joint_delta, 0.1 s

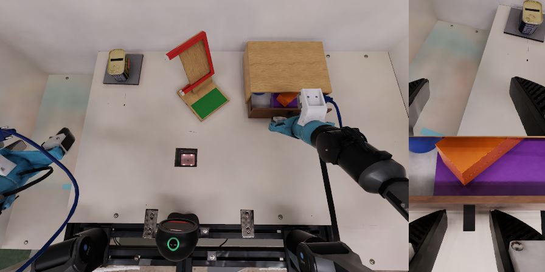R joints 1 88 -39 -6 12 7, 354 -281 39, 54 0 -84, 1 -100 1, 48. L joints 16 46 -29 0 27 1, 255 366 157, 73 22 -65, 29 -96 0, 93. Camera 142 -26 585, 28 1 -96, 0 -100 -1

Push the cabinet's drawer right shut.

R494552419522511480501 L500500500500500500501
